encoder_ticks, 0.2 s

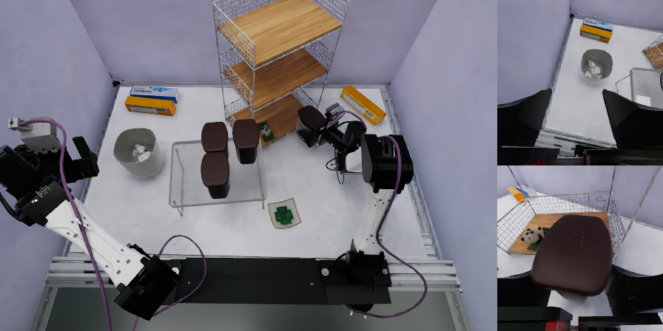R joints -3 125 52 66 -42 0, 500 -216 66, 76 64 -8, 63 -77 -8, 74. L joints 54 51 64 -47 41 21, 222 434 314, 89 15 -42, 17 -99 0, 89. Camera -156 -10 940, 49 2 -87, 0 -100 -2
2017,3471,2643,2797,1568,2049,74,2665,2630,2780,1518,2511,2286,89

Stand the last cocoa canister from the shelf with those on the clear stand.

2046,3326,2520,2837,1622,2047,33,2665,2630,2780,1518,2511,2286,89
